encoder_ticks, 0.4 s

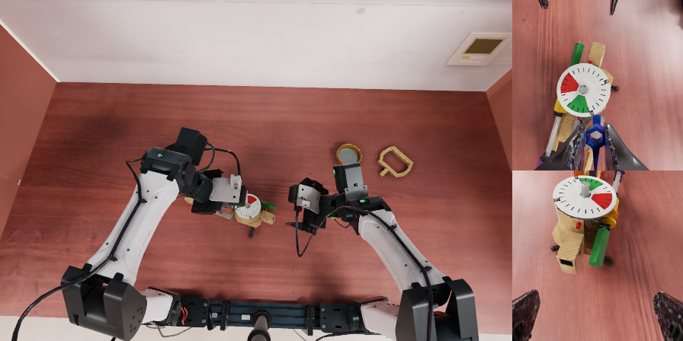R joints 12 84 46 -28 -44 -62, 272 -68 128, 14 74 -66, 99 -12 7, 90. L joints -13 89 76 -73 32 81, 258 97 198, -6 -53 -84, -100 10 0, 14. Camera 47 17 934, 38 2 -93, 4 -100 -1
2183,3000,2576,1728,1553,1340,90,1899,3058,2913,1215,2413,2968,14

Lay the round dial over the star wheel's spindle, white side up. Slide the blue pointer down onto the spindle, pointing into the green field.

2102,2902,2385,1861,1420,1395,91,1793,3153,3031,1172,2273,3013,0
